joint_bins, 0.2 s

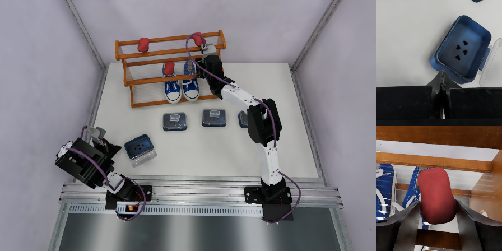R joints 29 128 103 8 14 4, 586 -21 175, 93 25 -28, 26 -97 0, 53. L joints 60 85 37 -60 64 90, 194 370 63, 72 -56 -42, -46 -83 32, 0. Camera -163 29 960, 47 2 -88, 2 -100 -1

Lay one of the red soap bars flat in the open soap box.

128 120 133 114 129 127 77 128 128 128 128 128 128 0
